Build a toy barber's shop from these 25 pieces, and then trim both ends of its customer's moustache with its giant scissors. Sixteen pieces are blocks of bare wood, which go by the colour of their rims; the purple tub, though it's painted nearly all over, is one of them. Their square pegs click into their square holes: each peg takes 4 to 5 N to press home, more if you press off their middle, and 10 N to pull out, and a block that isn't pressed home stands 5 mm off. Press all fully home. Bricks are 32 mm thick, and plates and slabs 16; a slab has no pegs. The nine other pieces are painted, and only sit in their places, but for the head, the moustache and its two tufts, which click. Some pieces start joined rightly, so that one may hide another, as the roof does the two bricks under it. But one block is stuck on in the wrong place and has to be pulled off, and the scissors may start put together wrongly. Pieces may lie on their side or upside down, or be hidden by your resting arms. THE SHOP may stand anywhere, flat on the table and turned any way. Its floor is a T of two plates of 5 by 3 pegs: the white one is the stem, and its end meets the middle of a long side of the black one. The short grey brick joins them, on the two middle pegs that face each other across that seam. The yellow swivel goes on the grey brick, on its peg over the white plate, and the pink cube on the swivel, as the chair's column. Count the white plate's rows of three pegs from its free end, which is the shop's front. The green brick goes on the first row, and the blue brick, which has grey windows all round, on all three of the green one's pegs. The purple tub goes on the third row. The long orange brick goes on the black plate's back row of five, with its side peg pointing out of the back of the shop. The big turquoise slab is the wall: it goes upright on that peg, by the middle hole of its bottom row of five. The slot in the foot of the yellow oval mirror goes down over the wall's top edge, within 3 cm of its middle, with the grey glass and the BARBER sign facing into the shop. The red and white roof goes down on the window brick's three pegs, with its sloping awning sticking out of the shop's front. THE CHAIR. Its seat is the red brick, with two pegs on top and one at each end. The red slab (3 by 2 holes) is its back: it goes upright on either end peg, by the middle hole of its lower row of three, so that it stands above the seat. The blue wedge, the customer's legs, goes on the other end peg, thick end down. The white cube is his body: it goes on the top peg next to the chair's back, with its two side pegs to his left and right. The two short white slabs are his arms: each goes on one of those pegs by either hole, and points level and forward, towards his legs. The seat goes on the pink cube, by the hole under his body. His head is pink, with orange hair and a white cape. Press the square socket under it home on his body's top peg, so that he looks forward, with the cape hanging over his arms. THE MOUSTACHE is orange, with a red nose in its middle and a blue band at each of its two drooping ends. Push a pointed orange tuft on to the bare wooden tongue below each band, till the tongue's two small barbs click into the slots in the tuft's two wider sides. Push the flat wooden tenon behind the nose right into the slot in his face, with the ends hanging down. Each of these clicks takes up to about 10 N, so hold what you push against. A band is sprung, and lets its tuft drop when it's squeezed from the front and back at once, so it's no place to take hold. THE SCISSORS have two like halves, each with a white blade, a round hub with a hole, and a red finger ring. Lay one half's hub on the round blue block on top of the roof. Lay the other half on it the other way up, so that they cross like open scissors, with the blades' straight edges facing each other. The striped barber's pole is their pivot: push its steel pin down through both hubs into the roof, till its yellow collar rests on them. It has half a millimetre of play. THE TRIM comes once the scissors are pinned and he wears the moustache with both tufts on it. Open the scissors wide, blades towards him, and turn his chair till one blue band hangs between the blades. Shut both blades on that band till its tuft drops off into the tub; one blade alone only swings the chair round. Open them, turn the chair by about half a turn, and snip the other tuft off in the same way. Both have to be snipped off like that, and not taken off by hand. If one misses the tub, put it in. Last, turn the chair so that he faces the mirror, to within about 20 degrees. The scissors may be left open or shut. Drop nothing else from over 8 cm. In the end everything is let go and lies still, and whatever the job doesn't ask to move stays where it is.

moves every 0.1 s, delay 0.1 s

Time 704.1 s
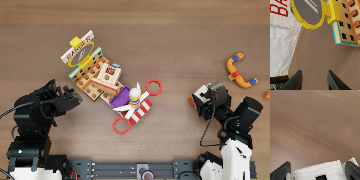C572 R563699313461545581589496545068 L439675312501549587533582454032

R500505498
R499505498
R499505498
R499505498
R500505498
R500505498
R499505498
R499505498
R499505498
R500505498
R500504498
R500505498
R499505498
R499505498
R499505498
R500505498
R500505498498500500530
R499505498498500500530
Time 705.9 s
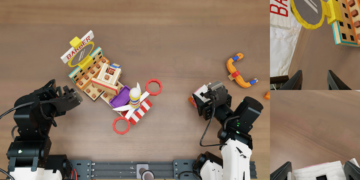C572 R563699314462545581589495545066 L439675312501549587533582454032

R499504497498500500517
R499504497
R500504498
R500504497
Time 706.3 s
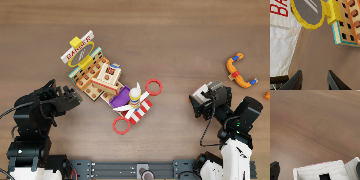C572 R563699314461545581589495545095 L439675312501549587533582454032

R500504497
R500504498
R499504498
R499504498
R500504498
R500504497
R500504498
R500504498
R500504497
R500504497
R499504497
R499504498
R499504498
R501497497501500500500
R504491497503500499500
R504490494503499499500
R502491491
R501493490
R500492490
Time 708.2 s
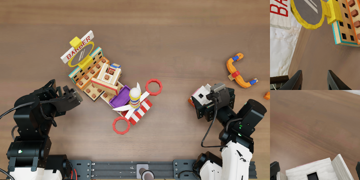C572 R565697312464543582590493543095 L439675312501549587533582454032

R500491491
R500490491
R500490490500497501500
R499490490500497502500
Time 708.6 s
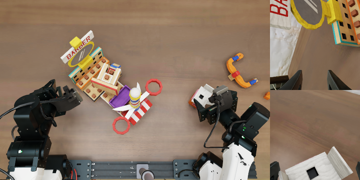C572 R567696310464544582590493543095 L439675312501549587533582454032

R497492492501497502500
R497492493501497502500
R497492492500497502500
R497492493500497501500
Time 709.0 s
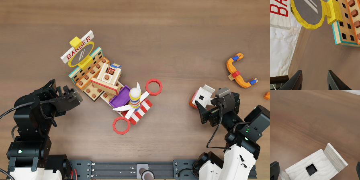C572 R567695307464543582590493543095 L439675312501549587533582454032

R497491494501497501500
R497492493501497502500
R497493494500498502500
R496493496501497502500
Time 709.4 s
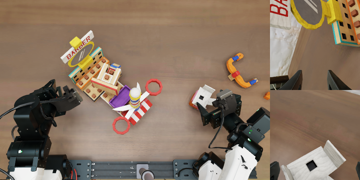C572 R568694306464544582590493543095 L439675312501549587533582454032

R494494498501497502500
R495494498501497502500
R496494499
R496494499
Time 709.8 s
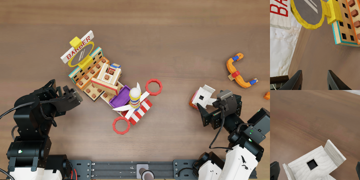C572 R568694305463544582590493544095 L439675312501549587533582454032

R497494499
R497494499
R497494499
R497494499
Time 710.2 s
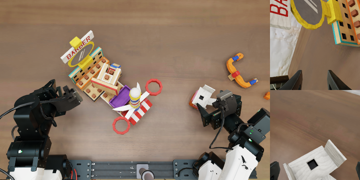C572 R568694305463544582589492544095 L439675312501549587533582454032

R497494499
R497495499
R497497499
R497497499
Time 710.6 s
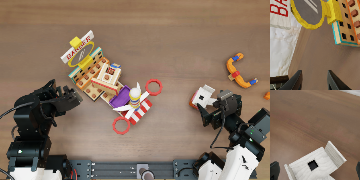C572 R568694305462543582589492545095 L439675312501549587533582454032

R497497499
R498497499
R498497499
R498497500
R497497500
R497497500
R498497500
R498497500
R498498500499497502500
R498500501498494503500
R498500501499491502500
R498501500499489502500
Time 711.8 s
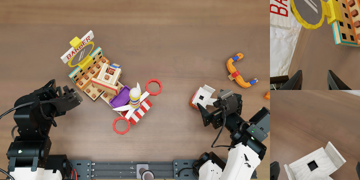C572 R568694306460544580588494547095 L439675312501549587533582454032

R496500499500489501500
R495497499501488500500
R495497498501488501500
R495499498501488502500
